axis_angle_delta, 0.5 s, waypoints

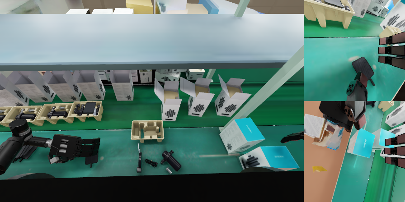R 235 -690 323, 26 85 -46, 77 -47 -44, 100, tips -34 87 164, 25 194 214, 20 220 190, 21 239 159. L 385 419 79, -57 -37 -73, -59 81 5, 88, tips -26 -96 161, 3 -188 193, -3 -211 167, -2 -230 138. Base. Camera 114 -1 938, 61 -2 -79, -3 -100 1

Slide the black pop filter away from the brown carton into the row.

right position: 0.1 0.0 0.1; rotation: -0.93 0.34 0.15 0.5; gripper: 10.0; index: 0.0 0.0 0.0; middle: 0.0 0.0 0.0; ring: 0.0 0.0 0.0
left position: 0.0 0.0 -2.0; rotation: 0.21 0.91 0.35 0.3; gripper: 8.8; thumb: 0.1 0.0 0.0; index: 0.0 0.0 0.0; ring: 0.1 -0.1 0.0
base: 0.0 0.0 -0.1
